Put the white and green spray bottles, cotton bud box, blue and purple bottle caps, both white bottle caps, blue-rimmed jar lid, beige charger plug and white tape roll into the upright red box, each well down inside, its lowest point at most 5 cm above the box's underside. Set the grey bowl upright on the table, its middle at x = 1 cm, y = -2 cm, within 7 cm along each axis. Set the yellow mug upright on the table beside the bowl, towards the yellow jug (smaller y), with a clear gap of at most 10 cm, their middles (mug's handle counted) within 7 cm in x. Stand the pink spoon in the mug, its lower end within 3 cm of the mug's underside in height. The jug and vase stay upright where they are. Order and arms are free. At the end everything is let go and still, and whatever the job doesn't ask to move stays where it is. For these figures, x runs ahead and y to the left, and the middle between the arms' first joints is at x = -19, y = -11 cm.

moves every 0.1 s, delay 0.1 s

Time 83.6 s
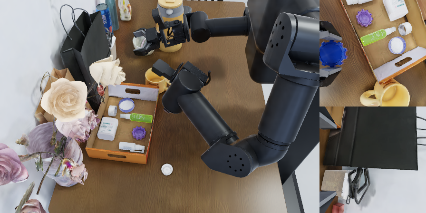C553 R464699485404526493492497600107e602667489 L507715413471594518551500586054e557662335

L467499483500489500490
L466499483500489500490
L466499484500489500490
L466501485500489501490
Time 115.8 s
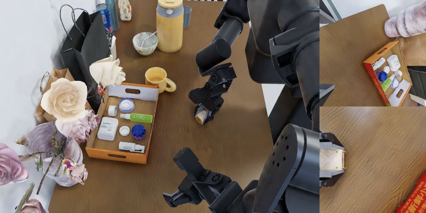C553 R540736414473594481440499580039e581666499 L509705335445571543561499579106e558588289

R494450498499503499490
R492451500500503499490
R481464503500503499490
R473479505499503499490
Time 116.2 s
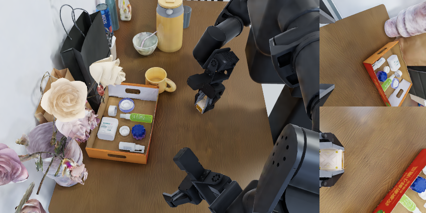C553 R537717415475595482442500582039e580667496 L509705335445571543561499579106e558588289

R466492509501504499490
R464497510501504499490e462493510
R463499510501504499490e457489515
R462500514503503500490
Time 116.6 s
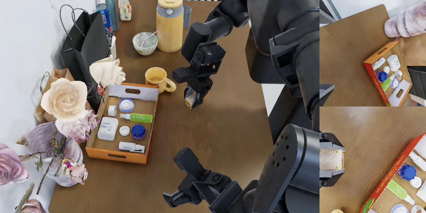C553 R524714418477596484447501585039e570666495 L509705335445571543561499579106e558588289

R464500512502502499490
R464500511502503498490e466487507
R463499510501504499490e464485508
R462499512502503500490
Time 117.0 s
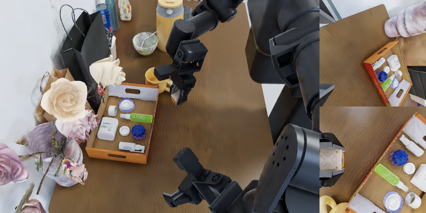C553 R510715422479597487451501587039e557662497 L509705335445571543561499579106e558588289

R464499512502503499490
R464499510502503498490
R464499510501503498490e471483501
R464499510501503499490e471481503
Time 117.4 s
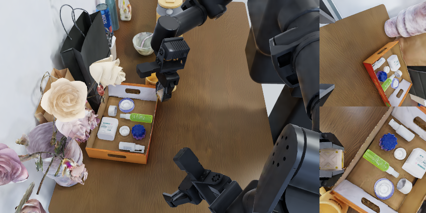C553 R498715425481598489454501589039e548657497 L509705335445571543561499579106e558588289

R463501513502503500490
R465504511502503499490
R472514509502503499490
R478523507501503499490
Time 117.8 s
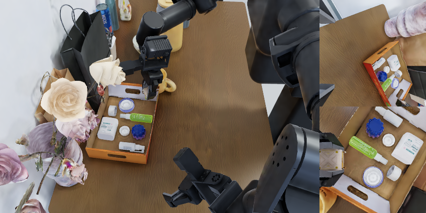C553 R483717429482598492458500591039e538651496 L509705335445571543561499579106e558588289

R490528504
R496525501501501499490e494497495
R500521500e496498496
R499512502
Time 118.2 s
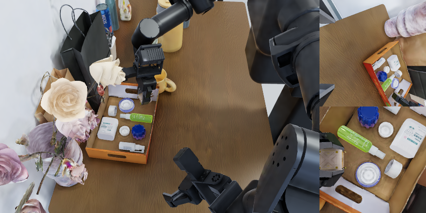C553 R480728430483598493460500592039e536650493 L509705335445571543561499579106e558588289

R500510501
R500511500500501500490
R501511500
R501510500
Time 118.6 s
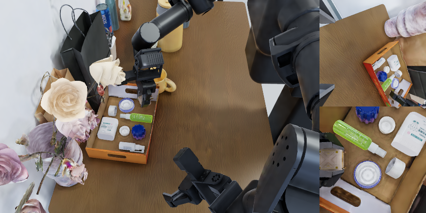C553 R479731431483598493461500592039e535650492 L509705335445571543561499579106e558588289

R502509500
R502509500
R502509500
R502509500501500499490e496497498
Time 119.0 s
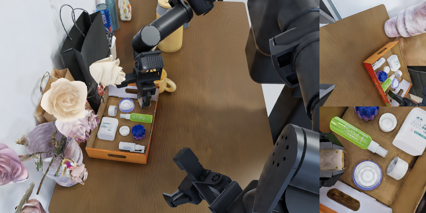C553 R479734431483598493461500592039e535650491 L509705335445571543561499579106e558588289

R502506500501500499514e496497499
R499501500501500500512
R499500500500500500510
hold
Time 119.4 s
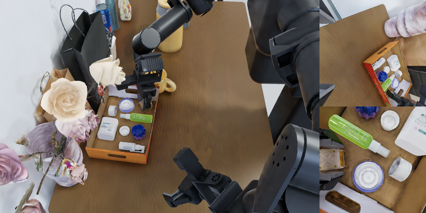C553 R480736430484599494461500592049e534649491 L509705335445571543561499579106e558588289

hold
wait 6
R500481500499498501500
R500461501499497501500
R499453506498495503500
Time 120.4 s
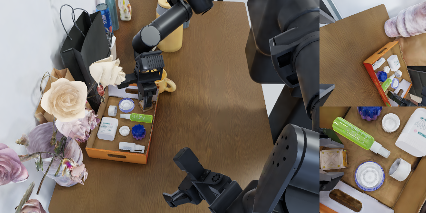C553 R481731431484599493459500591049e535649493 L509705335445571543561499579106e558588289

R500456511498493503500
R502467520498492503500
R502475524498492504500
R504485530498493504500
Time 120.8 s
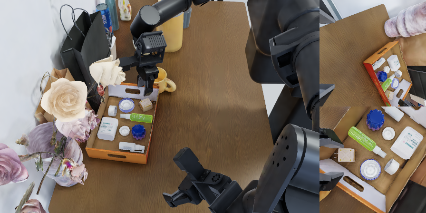C553 R482715438481598488449501586049e536645505 L509705335445571543561499579106e558588289

R506490531498492503500
R508495534499492503500
R508498533499493503500
R509500533498493502495e514480534
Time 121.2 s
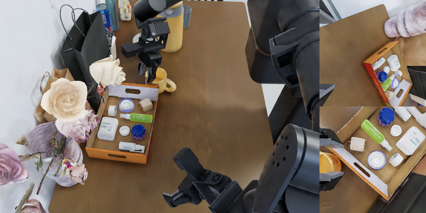C553 R483712449479596484441500581049e540640516 L509705335445571543561499579106e558588289

R509500533498492502495e515478533
R507499533500493503495
R506499525500495502500
R506500519499495502500
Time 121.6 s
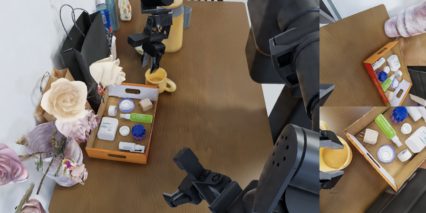C553 R486712462478595479433500574044e546633528 L509705335445571543561499579106e558588289

R503499511499497501500
R504500510500498500500
R503499508500497501500
R503500510
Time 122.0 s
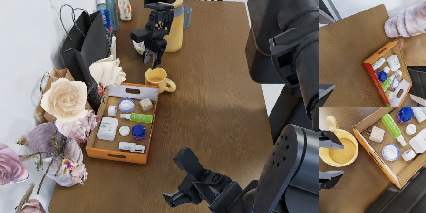C553 R487712467477595477430500571044e549630533 L509705335445571543561499579106e558588289

R503499507499498501500
R502499506
R503500507500498500500
R502500506500498501500
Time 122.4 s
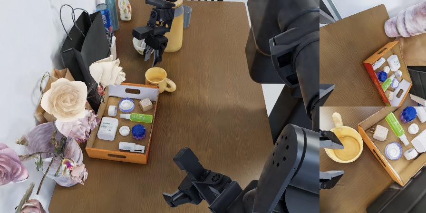C553 R488712471477594476428500569044e552628536 L509705335445571543561499579106e558588289

R502499505500498501500
R502500502
hold
hold
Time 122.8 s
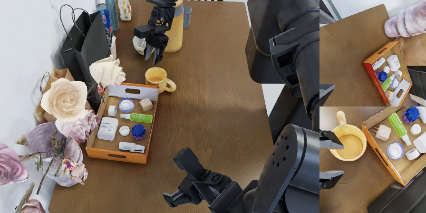C553 R488712473477594476427499568044e552627536 L509705335445571543561499579106e558588289

hold
R499507497
R497516494
R498521493
R499521494
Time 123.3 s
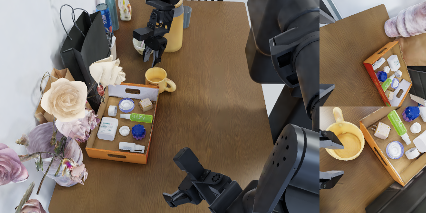C553 R486716472476594476427499568044e552628535 L509705335445571543561499579106e558588289

R499517496
R501510497
R501509497
R499509497
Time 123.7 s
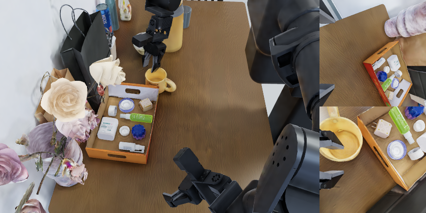C553 R485721470476594476427499568044e550631533 L509705335445571543561499579106e558588289

R500510497
R500509498
R501509498
R501509498
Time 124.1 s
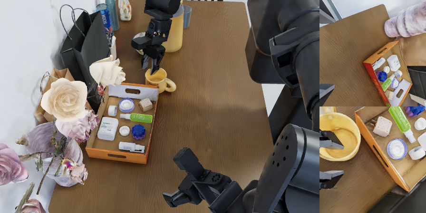C553 R485724469476594476427499568044e549633531 L509705335445571543561499579106e558588289

R501507498
R501505498499500499460
R501503499499500499460
R502502500500500500468
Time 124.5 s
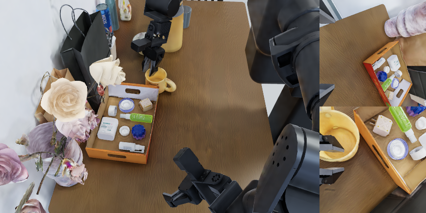C553 R484726469477594475427500568012e549633531 L509705335445571543561499579106e558588289

R502501500500500500488
R502501499500500500493
R502501500500500500493
R502501500500500499493
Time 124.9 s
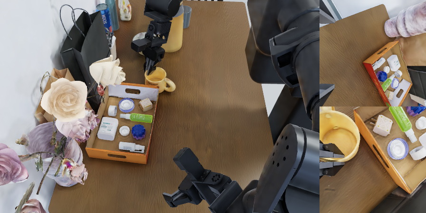C553 R484726469476594475427499568008e549633531 L509705335445571543561499579106e558588289

R502501499
hold
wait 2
R506488498500497500493
R511474497500493500493
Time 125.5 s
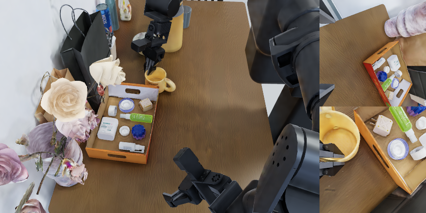C553 R487725469478594475426501567008e550632532 L509705335445571543561499579106e558588289

R513470493500490502493
R515473491500488503493
R523483487499491501493
R523487486500495501493
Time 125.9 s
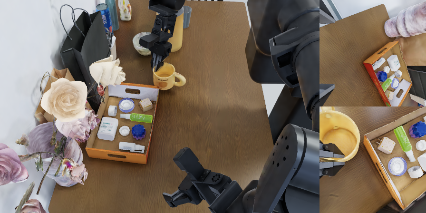C553 R495717465482594472417501556008e552629535 L509705335445571543561499579106e558588289

R524491483
R524493480
R522496478
R521498476
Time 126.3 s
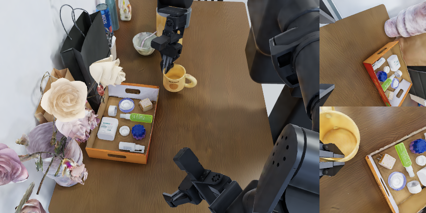C553 R506715459482595473416500555008e554630535 L509705335445571543561499579106e558588289

R521501474e507518492
R521503475e508520490
R513502483
R510505487
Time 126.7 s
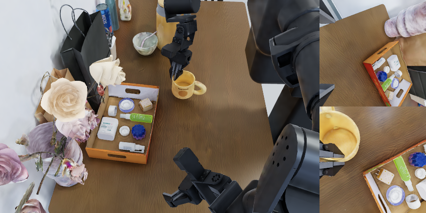C553 R514716451482595473416500554008e555636532 L509705335445571543561499579106e558588289

R507507488
R510509485
R504505492
R500505496
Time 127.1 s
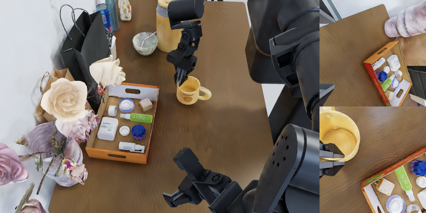C553 R519720447483594472416500554008e557639530 L509705335445571543561499579106e558588289

R498507498
R499508497
R499507498
R498506498
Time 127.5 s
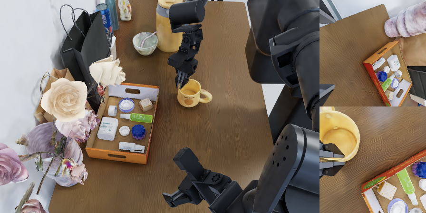C553 R519724446482594472416500554008e557641529 L509705335445571543561499579106e558588289

R498505498
R498505497
R498504498
R498501498499500501523
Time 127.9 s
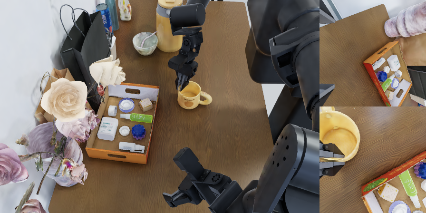C553 R519726445482594472416500554008e557642528 L509705335445571543561499579106e558588289

R498500500500500501523
R498500501500501501518
R497500501500501501505
R496499501
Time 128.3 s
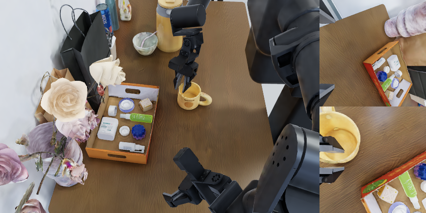C553 R520726445482594471416501554029e558642528 L509705335445571543561499579106e558588289

R496499501
R497499501
R498500501
hold
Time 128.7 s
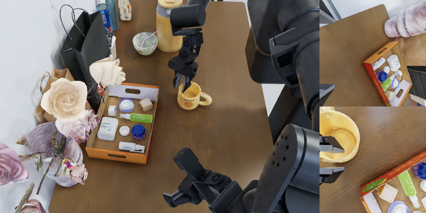C553 R519726445482594472416500554029e558642529 L509705335445571543561499579106e558588289

hold
hold
R501485507500503498500
R503471513499507496500
R497470520500508494500
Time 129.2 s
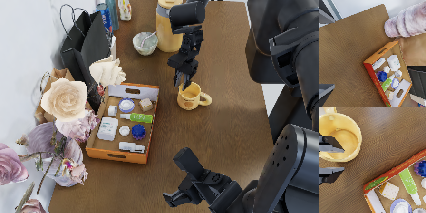C553 R520720448483595472419503559029e558640530 L509705335445571543561499579106e558588289

R494477525501508492500
R484484528503507492500
R481489531504507492500
R479492531504507492500
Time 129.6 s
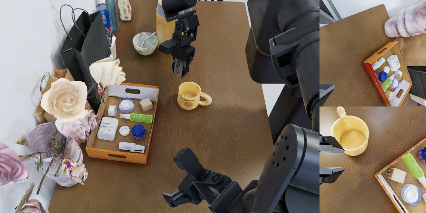C553 R516714459494597477426511567029e556635533 L509705335445571543561499579106e558588289

R480495531504506491500
R479497530504506491505
R479497528504506492505e480484499
R479496529503506493500e481481501
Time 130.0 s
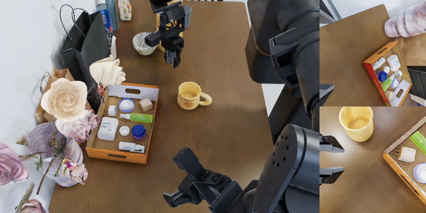C553 R510713469504598482433516573032e551632533 L509705335445571543561499579106e558588289

R479496532503505493500
R480497532503505494500
R481497529502505494500
R481497529501505495500e486481500
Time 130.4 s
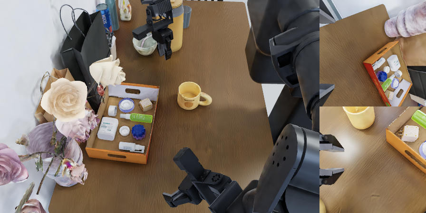C553 R501712484514598485442520579033e544625533 L509705335445571543561499579106e558588289

R481496529500505496500e486478501
R481496533501505497500
R481496532501505498500
R483497531499505498500
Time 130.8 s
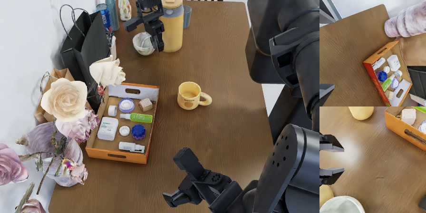C553 R495710494517597484448523582033e541619533 L509705335445571543561499579106e558588289

R483497530499505499500
R485497532499506500500e497484503
R486497532498506501500e499485504
R487497536498506502500
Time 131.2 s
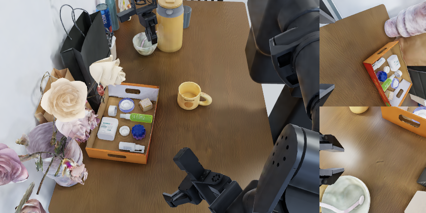C553 R488709506517596479455526585033e539615533 L509705335445571543561499579106e558588289

R487497534497506504500
R490498534497507505500
R491498535497507505500
R492499535496507506500
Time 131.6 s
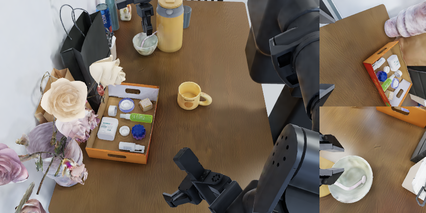C553 R481708521508596472462528588033e542612537 L509705335445571543561499579106e558588289

R493500535496507506500
R499502522498505503500
R499504518498504502500
R496504517497504503500
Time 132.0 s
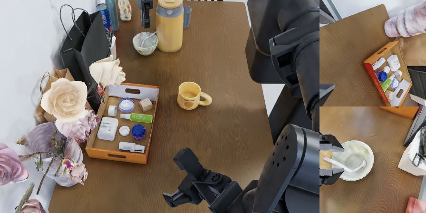C553 R479707531499595468466530589033e545611539 L509705335445571543561499579106e558588289

R497505521498505503500
R499504512499503501500
R499505509
R498507506499501500500
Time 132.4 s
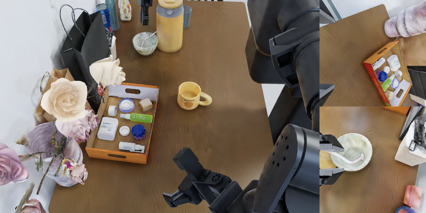C553 R476708538494594466469531590033e545612539 L509705335445571543561499579106e558588289

R499508507
R501507506499501499500
R500506505499501500500
R499506505
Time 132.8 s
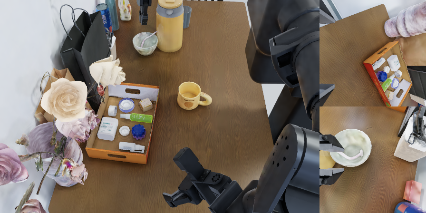C553 R475710540493593465471532590033e544614537 L509705335445571543561499579106e558588289

R500506505500501499500
R500506503499501499500
R501505501
R502503500
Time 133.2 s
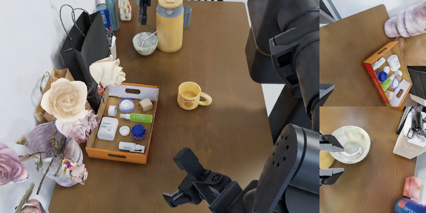C553 R475712542493593464472533590033e542615536 L509705335445571543561499579106e558588289

R502502499
R501502499
R501502499
R501502498
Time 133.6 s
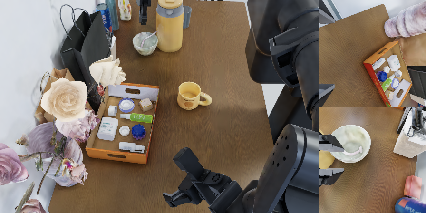C553 R475712542493593464472533590033e542615535 L509705335445571543561499579106e558588289

R502501499
hold
hold
hold
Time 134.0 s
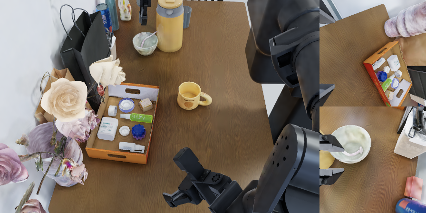C553 R475712542493593464472533590033e542616535 L509705335445571543561499579106e558588289

hold
R498510496500497500500
R495520492500493500500
R496525489500494500500
R498522491501497500500
R500518494
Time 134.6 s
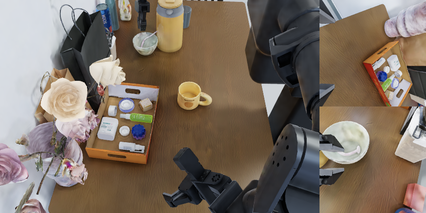C553 R474720539495593464465532588033e538620530 L509705335445571543561499579106e558588289

R499510497500499500500
R499509498
R499509498
R500509495
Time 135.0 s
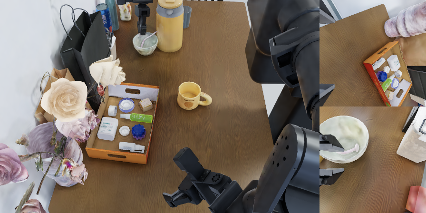C553 R473724538495593464465532588033e536623527 L509705335445571543561499579106e558588289

R500508496
R499507497
R499507497
R499506497
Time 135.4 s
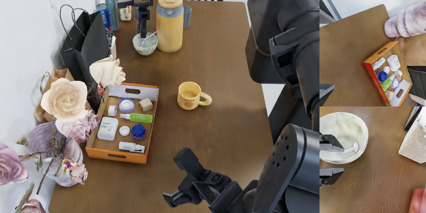C553 R473727536496593464465532588033e535626525 L509705335445571543561499579106e558588289

R499505498
R499502499500500500466
R499500500500500500466
R499500500500500500478
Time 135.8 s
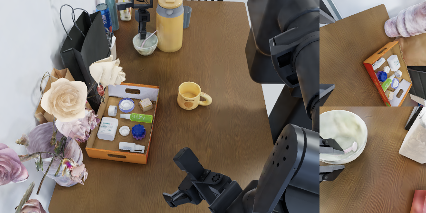C553 R473728535496593463465533588008e535627523 L509705335445571543561499579106e558588289

R499500501501500500492
R500500501501499500492
R500500501501499500492
hold
